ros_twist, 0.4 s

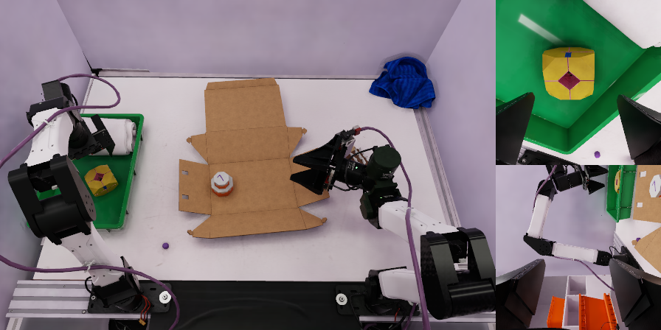R 257 -103 220, 40 92 -1, -3 0 -100, 72. L 342 444 109, 26 18 -95, 56 -83 0, 92. Camera -178 9 943, 52 1 -85, 1 -100 0

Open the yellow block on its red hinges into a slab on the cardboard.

right_twist: {linear: {x: 0.000, y: 0.000, z: 0.000}, angular: {x: 0.00, y: 0.00, z: 0.00}}
right_gripper: {position: 0.073}
left_twist: {linear: {x: 0.001, y: 0.008, z: -0.002}, angular: {x: 0.00, y: 0.00, z: 0.03}}
left_gripper: {position: 0.093}
